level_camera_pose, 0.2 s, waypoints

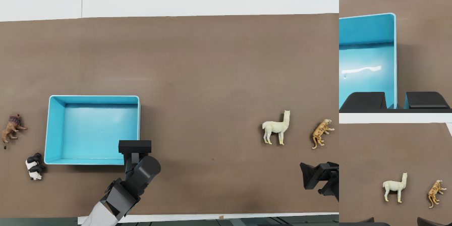R 410 641 -63, -4 66 75, 100 2 3, 74. L -123 786 -23, -8 71 70, 99 12 -1, 3. Camera 865, -1 99 14, 100 1 0
R602660234496566575600502503074 L469696244492571570599512499003

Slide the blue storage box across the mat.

L479695234500573568599507492000
